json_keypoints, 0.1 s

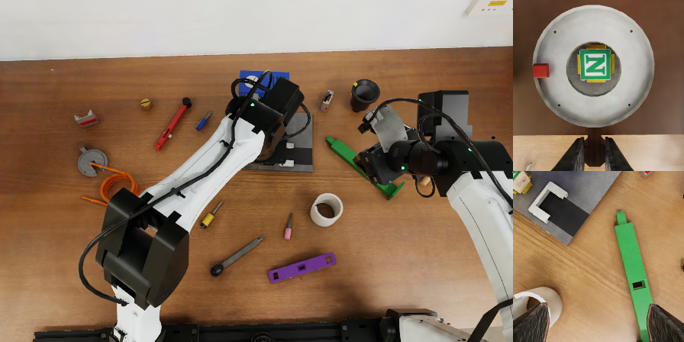R 340 -211 185, 45 25 -86, 50 -87 0, 60. L 379 6 115, 24 -2 -97, -8 -100 0, 16. Camera 70 30 787, 37 -2 -93, -3 -100 1
{"right": {"points": [286.3, -240.9, 288.2, 320.2, -175.9, 185.2, 359.8, -245.3, 185.4]}, "left": {"points": [349.8, 9.1, 231.9, 377.1, -11.7, 115.5, 380.1, 23.9, 115.3]}}

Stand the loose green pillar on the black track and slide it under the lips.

{"right": {"points": [314.3, -249.8, 280.2, 333.8, -200.7, 165.2, 375.6, -268.7, 171.2]}, "left": {"points": [349.9, 9.3, 231.8, 377.7, -3.8, 115.4, 379.4, 16.2, 115.2]}}
